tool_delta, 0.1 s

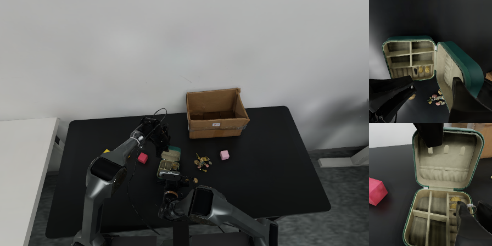R -38 994 389, 8 41 91, 100 2 -9, 18. L -74 933 480, 24 97 8, 19 -13 97, 21. Camera 1050, 1 83 55, 100 -1 0

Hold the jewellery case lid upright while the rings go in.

R500500500500500500496 L499500499498501495498
